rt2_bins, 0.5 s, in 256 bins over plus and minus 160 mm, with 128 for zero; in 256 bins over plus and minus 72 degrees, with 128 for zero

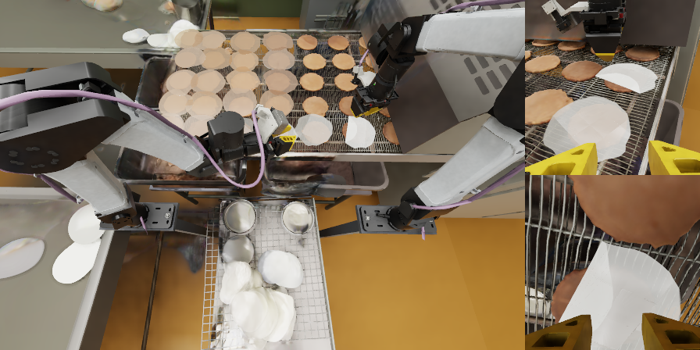R 331 -306 436, -1 -1 -100, 26 -97 1, 28. L 209 -58 495, 38 -91 -16, -92 -39 1, 28. Camera -78 11 926, 36 1 -93, 1 -100 0

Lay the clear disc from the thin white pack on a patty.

0 125 128 129 128 128 113 180 128 128 128 128 128 128 178
